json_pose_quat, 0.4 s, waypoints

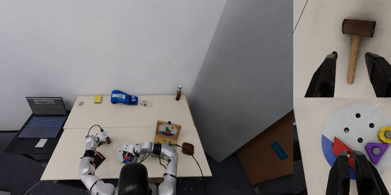R 252 72 123, 12 57 -81, 98 -21 0, 8. L 382 296 70, 43 -11 -90, -77 -56 -30, 35. Camera -62 -44 1023, 69 -2 -73, -3 -100 0
{"right": {"position": [0.252, 0.072, 0.123], "rotation": [0.194, -0.741, -0.597, -0.238], "gripper": 0.008}, "left": {"position": [0.382, 0.296, 0.070], "rotation": [0.055, -0.855, 0.466, -0.220], "gripper": 0.035}}

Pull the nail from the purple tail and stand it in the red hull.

{"right": {"position": [0.296, 0.069, 0.116], "rotation": [0.109, -0.738, -0.655, -0.121], "gripper": 0.016}, "left": {"rotation": [0.055, -0.856, 0.465, -0.220], "gripper": 0.036}}
